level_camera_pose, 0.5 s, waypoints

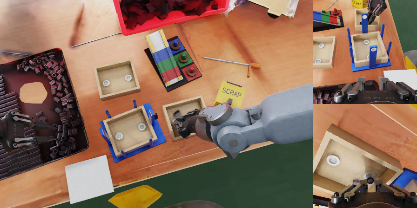R 63 816 248, -36 87 33, -67 1 -74, 13. L -268 665 169, 62 77 15, 23 0 -97, 26. Camera 837, 0 94 35, 100 0 0
R516704312464587533433501426013 L433666292562577515523500403026

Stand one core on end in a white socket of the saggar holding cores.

R515704313476594522433500426000
